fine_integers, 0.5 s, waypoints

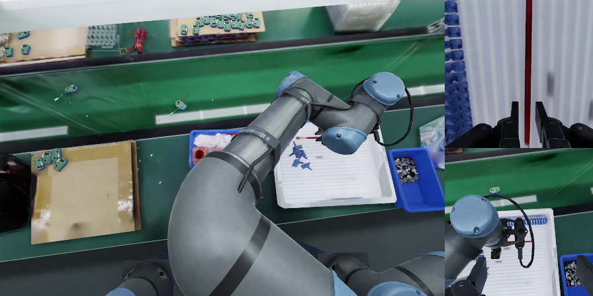R 380 -371 430, 50 0 -87, -2 -100 -1, 88. L 465 -281 38, 0 0 -100, -100 1 0, 19. Camera 225 77 738, 28 -2 -96, -3 -100 1
38046,-37063,42973,-30324,379,-8070,8756,46495,-28097,3793,22049,-22377,-53,1892

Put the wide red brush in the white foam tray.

38047,-37063,42974,-30323,379,-8070,8760,46449,-25997,10277,22023,-22403,-59,3602
